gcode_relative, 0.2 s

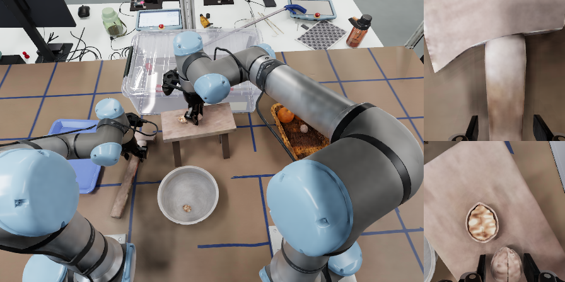R 460 -19 210, 0 0 -100, 92 -40 0, 43. L 407 241 32, 0 1 -100, -23 -97 -1, 60. Camera -82 -43 935, 52 -3 -85, -6 -100 -1

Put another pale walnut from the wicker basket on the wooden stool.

T1 G91 G1 X-0.2 Y0.1 Z0.7 A6.3 B-2.8 C-0.5 S43.3
T2 G91 G1 X-0.1 Y0.6 Z-0.6 A0.0 B0.0 C0.0 S60.1
